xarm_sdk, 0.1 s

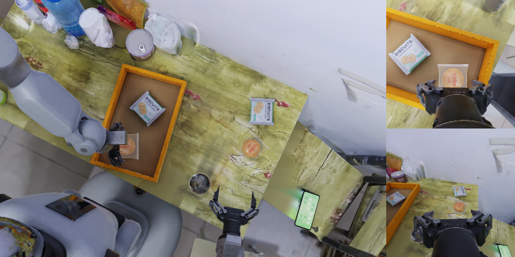R 305 -346 193, 79 21 -57, 27 -96 2, 102. L 269 57 44, 8 -16 -98, -89 -46 0, 101. Camera 258 -224 1383, 13 7 -99, 44 -90 0
right.set_servo_cartesian([304.8, -345.8, 193.0, 177.8, -55.0, 17.7])
right.set_gripper_position(850)
left.set_servo_cartesian([269.2, 57.4, 44.5, 180.0, -10.1, -62.7])
left.set_gripper_position(843)

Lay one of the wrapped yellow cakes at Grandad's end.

left.set_servo_cartesian([270.8, 56.3, 22.7, 180.0, -10.0, -62.7])
left.set_gripper_position(805)
